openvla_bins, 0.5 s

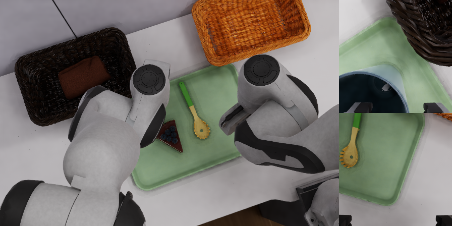R 209 -8 1248, 11 27 96, 78 -62 8, 77. L -46 -19 1333, -1 18 98, 19 -97 18, 46. Camera 1427, 1 -13 -99

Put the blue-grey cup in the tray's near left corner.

128 128 128 128 128 128 255 128 128 128 129 128 129 105
